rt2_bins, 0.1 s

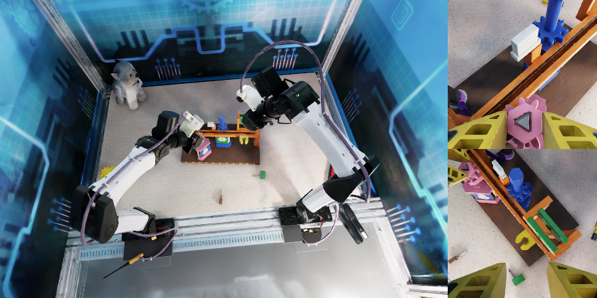R 272 -107 311, 37 35 -86, 71 -71 2, 28. L 306 84 179, 48 -58 -66, -77 -63 -1, 23. Camera -185 9 982, 46 -2 -89, -9 -100 -2

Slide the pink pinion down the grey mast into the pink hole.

0 128 128 128 128 128 128 177 128 128 128 128 128 128 255
